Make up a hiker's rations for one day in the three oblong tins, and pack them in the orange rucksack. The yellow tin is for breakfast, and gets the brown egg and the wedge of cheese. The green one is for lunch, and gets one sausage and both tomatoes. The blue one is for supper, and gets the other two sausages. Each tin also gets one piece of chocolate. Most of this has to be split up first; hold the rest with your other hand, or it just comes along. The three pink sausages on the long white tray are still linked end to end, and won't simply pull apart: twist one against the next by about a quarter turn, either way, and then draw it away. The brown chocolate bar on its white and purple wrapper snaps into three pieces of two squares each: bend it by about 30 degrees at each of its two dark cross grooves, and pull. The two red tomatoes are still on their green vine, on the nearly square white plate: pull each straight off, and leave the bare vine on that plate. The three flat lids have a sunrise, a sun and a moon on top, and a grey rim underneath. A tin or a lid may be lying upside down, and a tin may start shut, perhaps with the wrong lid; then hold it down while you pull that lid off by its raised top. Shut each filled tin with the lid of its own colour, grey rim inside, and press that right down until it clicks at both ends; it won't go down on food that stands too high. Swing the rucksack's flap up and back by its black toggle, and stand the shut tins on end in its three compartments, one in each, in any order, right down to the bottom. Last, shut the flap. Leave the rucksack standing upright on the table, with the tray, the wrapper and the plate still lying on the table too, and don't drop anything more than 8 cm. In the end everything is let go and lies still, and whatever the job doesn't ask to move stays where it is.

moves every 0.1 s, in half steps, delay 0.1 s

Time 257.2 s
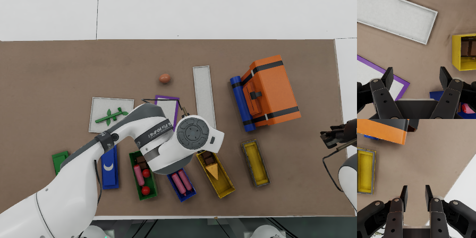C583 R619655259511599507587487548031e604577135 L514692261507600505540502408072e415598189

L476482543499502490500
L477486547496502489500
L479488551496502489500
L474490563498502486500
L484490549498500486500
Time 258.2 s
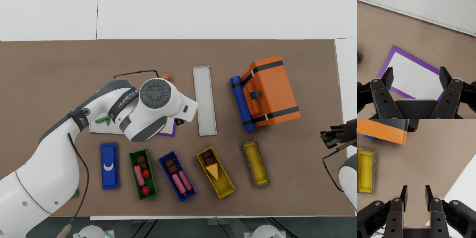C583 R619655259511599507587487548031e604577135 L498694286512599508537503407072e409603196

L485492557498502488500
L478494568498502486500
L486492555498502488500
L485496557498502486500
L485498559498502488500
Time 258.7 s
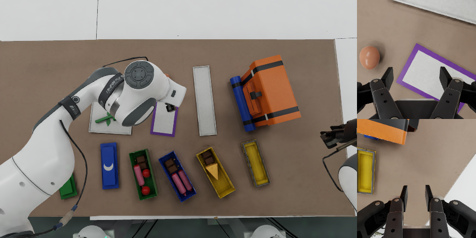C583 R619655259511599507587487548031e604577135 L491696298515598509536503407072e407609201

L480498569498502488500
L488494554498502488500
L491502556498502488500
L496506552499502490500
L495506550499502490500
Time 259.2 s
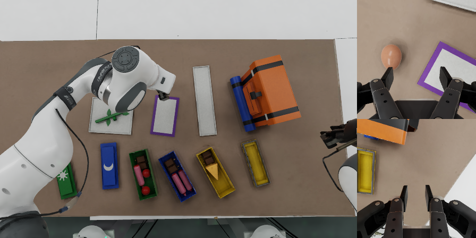C583 R619655259511599507587487548031e604577135 L485700310519598509535502406072e406616206

L498504547499502492500
L507496534499502492500
L513494527500502494500
L516490522
L515488520
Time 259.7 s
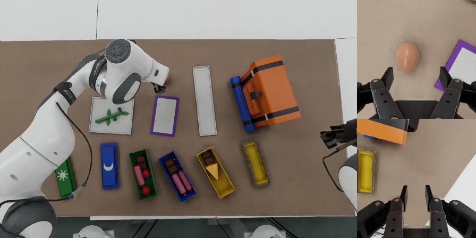C583 R619655259511599507587487548031e604577135 L481706317522597509534501406072e406623210

L514488518
L512488517
L512488517
L512488517
L511484515501502496500
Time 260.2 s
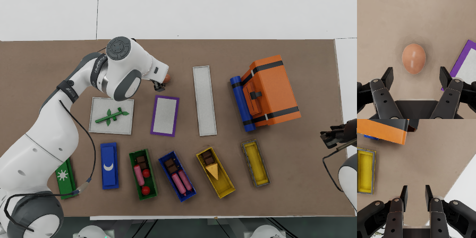C583 R619655259511599507587487548031e604577135 L481708320522597509534501406072e407626212

L514480510
L514478506
L515474501
L517472501
L517472501
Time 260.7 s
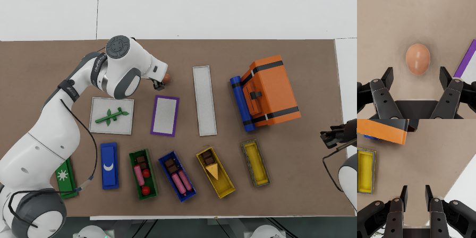C583 R619655259511599507587487548031e604577135 L480709322523597509533501406072e408628212

L515476500
L510482497
L505490496
L501496496
L498498494
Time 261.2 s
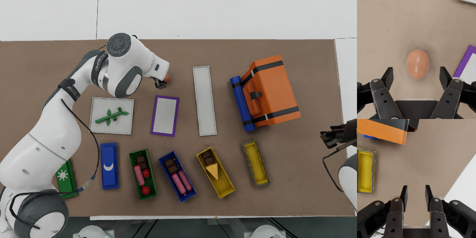C583 R619655259511599507587487548031e604577135 L483706323523597509533501406072e409628212

L497498497
L497500497
L495500497
L495500497
L495500497
L495498497
L497498497
L497498497
L499500496
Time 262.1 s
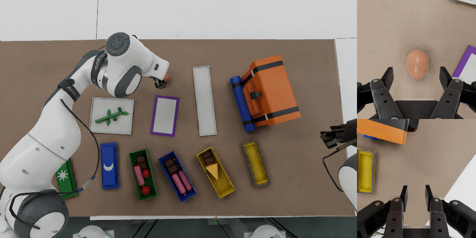C583 R619655259511599507587487548031e604577135 L483706322524597509533500406072e409628212

L499502496
L499502496
hold
hold
hold
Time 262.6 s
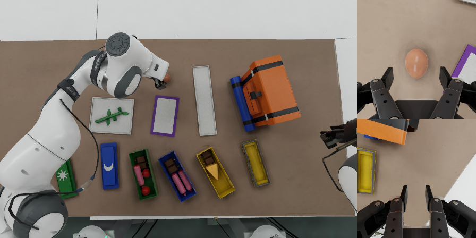C583 R619655259511599507587487548031e604577135 L482706322524597509533500406072e409628212

hold
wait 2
L505506503499506498495
L508512504499514498495
L510522505499514498495
L513530506499510496500
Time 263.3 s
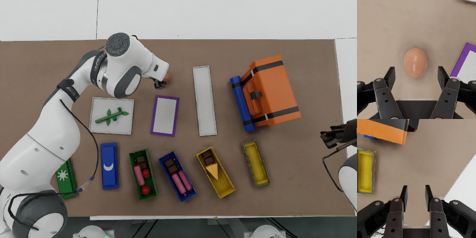C583 R619655259511599507587487548031e604577135 L482706321524597508529501404067e409628212

L514534510499506496500
L516534512499504496500
L518530515
L518528517
L521526519
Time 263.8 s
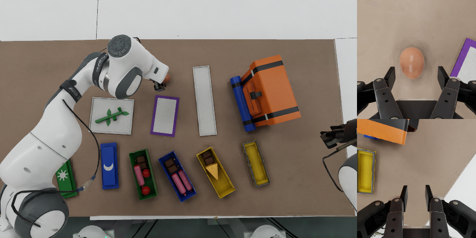C583 R619655259511599507587487548031e604577135 L482710320524597506525499403066e409629213

L521526520
L520520523
L518516524
L518512524
L516512522
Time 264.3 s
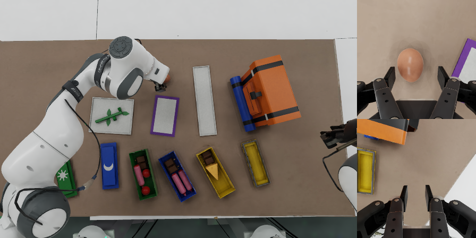C583 R619655259511599507587487548031e604577135 L483712320524597505525499403066e409631213

L516512522
L514508523
L507500523
L499492523
L493488517
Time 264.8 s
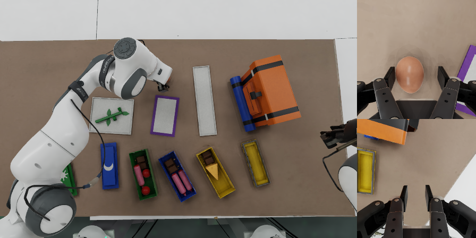C583 R619655259511599507587487548031e604577135 L486715321526597505525498403066e411634214

L490488509
L492492502
L495496497
L496500495
L496500495
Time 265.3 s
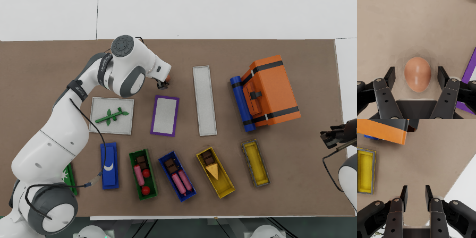C583 R619655259511599507587487548031e604577135 L485714323526596507526500403066e411635214

L496500495
L498500494
L498500492
L498498494
L498498494
L500498494
L501498496
L499498496
L499496496
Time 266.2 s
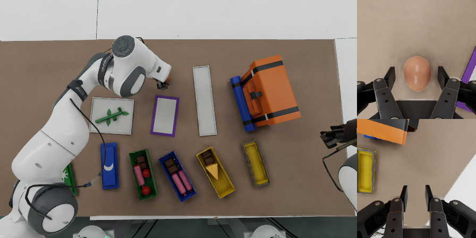C583 R619655259511599507587487548031e604577135 L485714323525596506525500403066e411635214

L499496498
hold
hold
hold
hold
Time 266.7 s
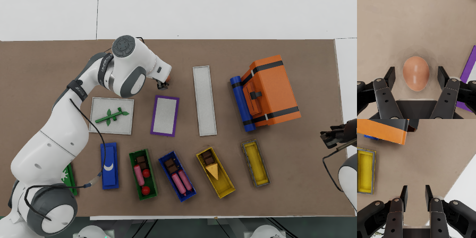C583 R619655259511599507587487548031e604577135 L485713323525597506525500403066e411634214

hold
L497502499500500500460
L497502499500500500460
L498500501500500500460
L500500500500500500460
L500500500500500500460
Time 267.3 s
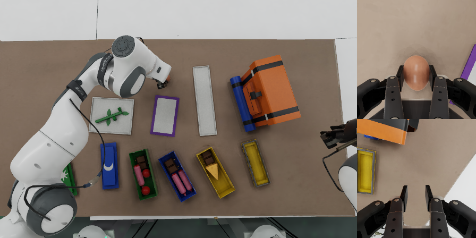C583 R619655259511599507587487548031e604577135 L485714323525597506525500403040e411634214

L500500500500500500460
L501500502500500500460
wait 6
L501498502
L501496502
L503480497
L506464492
L519440467500498500490
L530422442499496498490
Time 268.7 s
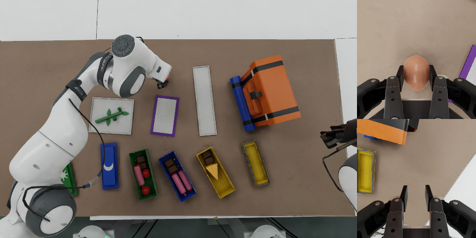C583 R619655259511599507587487548031e604577135 L485711322525597507525500403040e411632213

L536426421
L535440407498496501490
L534454403
L524474423
L525482422499496496490
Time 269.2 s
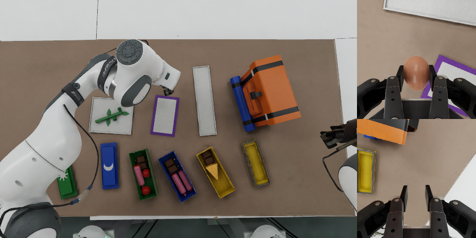C583 R619655259511599507587487548031e604577135 L493699311523597508527501404040e409620208

L529486419498494494490
L536484411498492492490
L528486424498494494490
L529482421498494494490
L531480419498494494490
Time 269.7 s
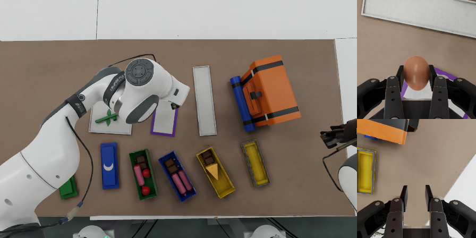C583 R619655259511599507587487548031e604577135 L499696298523597509529502404040e408611202

L536480411496492495490
L527484426496494495490
L529484426498494494490
L532482423498492494490
L538482414498492494490
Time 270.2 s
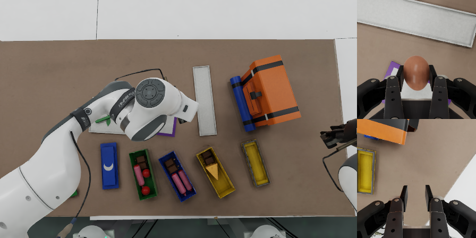C583 R619655259511599507587487548031e604577135 L506694285522597509531501405040e409603196

L530484429498494494490
L531484427500494494490
L534484424500492494490
L540484416498492494490
L532484431498492494490
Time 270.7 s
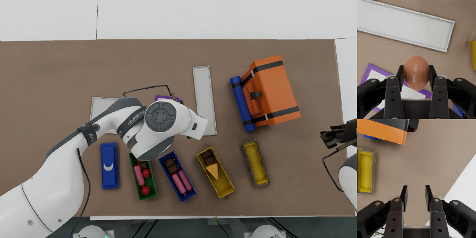C583 R619655259511599507587487548031e604577135 L512692271523597509533501406040e410598190

L534484430501492496490
L537484427501492496490
L545484416500492494490
L537484431498494494490
L537484431500492494490
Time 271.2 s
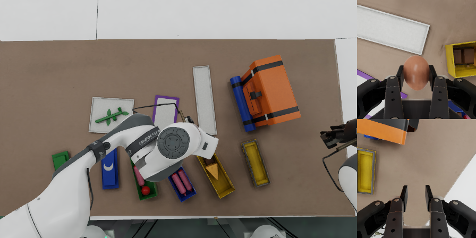C583 R619655259511599507587487548031e604577135 L519692257522597509536501407040e412593184

L538486429500492494490
L544486421500492494490
L537488433498492494490
L539486431501492496490
L541486430501492496490
